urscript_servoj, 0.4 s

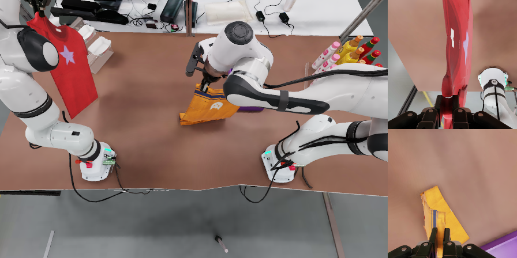R joints 45 -24 19 -126 1 120 -8, 219 -66 422, 24 22 -95, 94 -31 16, 11. L joints -8 16 9 -58 17 47 19, 461 611 555, -46 23 -86, -18 -97 -16, 11. Camera -245 -20 1088, 36 -1 -93, 1 -100 1
servoj([0.7877, -0.4107, 0.3261, -2.2027, 0.0114, 2.1012, -0.1376]) # right
rq_move(221) # right
servoj([-0.1337, 0.2797, 0.1495, -1.0090, 0.2938, 0.8201, 0.3286]) # left
rq_move(221) # left

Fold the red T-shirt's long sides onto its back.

servoj([0.7875, -0.3513, 0.4513, -2.2260, -0.0823, 2.1102, 0.0117]) # right
rq_move(255) # right
rq_move(254) # left
